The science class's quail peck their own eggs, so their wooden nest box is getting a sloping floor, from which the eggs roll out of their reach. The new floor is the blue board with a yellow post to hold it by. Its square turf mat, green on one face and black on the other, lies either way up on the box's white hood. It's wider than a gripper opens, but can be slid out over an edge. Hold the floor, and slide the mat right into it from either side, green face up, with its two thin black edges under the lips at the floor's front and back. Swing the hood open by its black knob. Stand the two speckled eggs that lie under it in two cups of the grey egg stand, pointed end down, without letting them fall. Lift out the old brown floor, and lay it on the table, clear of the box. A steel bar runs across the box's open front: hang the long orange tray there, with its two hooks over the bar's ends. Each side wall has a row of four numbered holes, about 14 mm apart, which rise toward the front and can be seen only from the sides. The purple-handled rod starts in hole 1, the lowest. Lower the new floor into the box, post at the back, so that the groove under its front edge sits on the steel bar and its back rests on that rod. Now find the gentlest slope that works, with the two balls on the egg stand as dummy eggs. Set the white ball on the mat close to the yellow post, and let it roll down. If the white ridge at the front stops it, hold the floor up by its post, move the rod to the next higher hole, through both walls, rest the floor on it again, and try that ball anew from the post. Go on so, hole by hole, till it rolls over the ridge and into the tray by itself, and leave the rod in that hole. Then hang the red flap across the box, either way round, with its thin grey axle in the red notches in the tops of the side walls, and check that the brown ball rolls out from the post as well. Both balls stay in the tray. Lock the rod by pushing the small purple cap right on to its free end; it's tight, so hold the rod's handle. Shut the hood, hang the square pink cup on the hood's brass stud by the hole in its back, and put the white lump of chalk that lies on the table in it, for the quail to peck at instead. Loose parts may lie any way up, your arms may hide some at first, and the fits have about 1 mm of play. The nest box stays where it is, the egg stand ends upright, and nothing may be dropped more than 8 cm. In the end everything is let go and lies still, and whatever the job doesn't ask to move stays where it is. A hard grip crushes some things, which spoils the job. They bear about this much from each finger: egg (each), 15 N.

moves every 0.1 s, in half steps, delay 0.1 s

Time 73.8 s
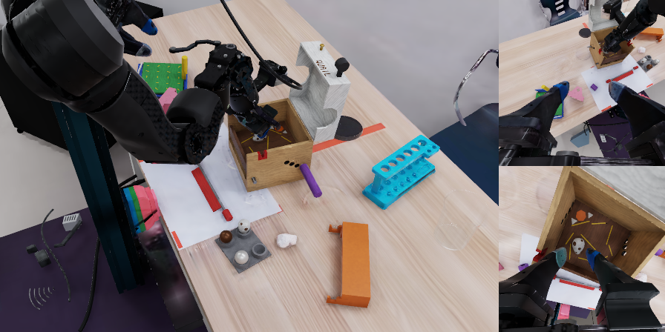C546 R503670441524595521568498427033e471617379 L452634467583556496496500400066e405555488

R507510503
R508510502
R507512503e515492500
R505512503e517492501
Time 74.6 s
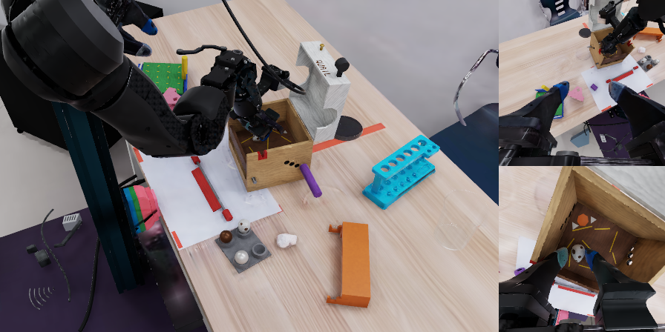C546 R505673443523595522570499428028e473616381 L452634467583556496496500400066e405555488

R502502496500500500494
R502500496500500500494
R502502496500502500494
R502502496500502500495
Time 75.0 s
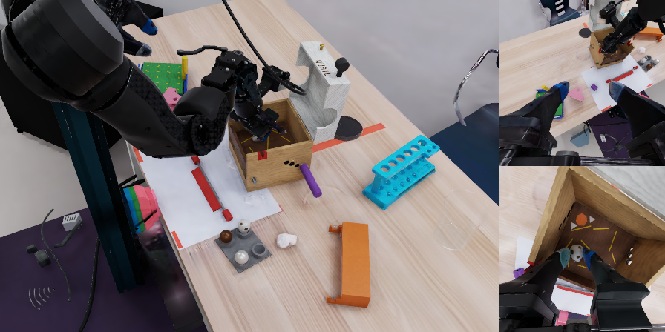C546 R505673443523595522569499428022e473616381 L452634467583556496496500400066e405555488

R501502498500500500495
R501500498500500500507
hold
hold
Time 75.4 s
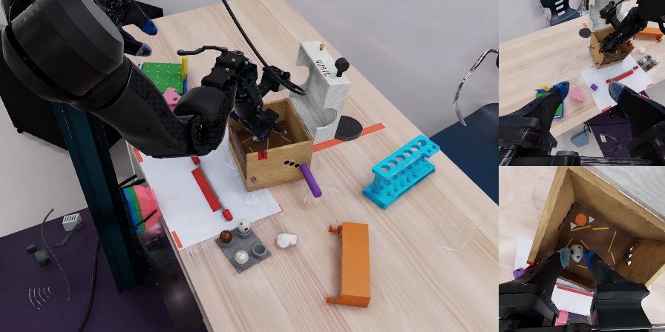C546 R505673442524595522569499428022e473616380 L452634467583556496496500400066e405555488

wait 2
R498474490504500497500
R499448479509502495500
R505434465521506488500
R508430455530506483500
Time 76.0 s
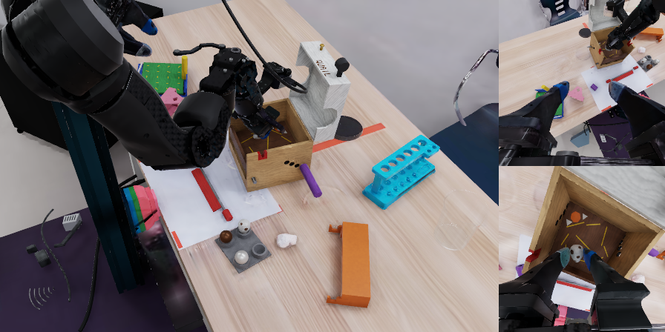C546 R505667439526593525568501427022e473617373 L452634467583556496496500400066e405555488

R507438442533508482500
R510440441533508482500
R504466435526508481500e436506415
R501488432522508482500e424502422
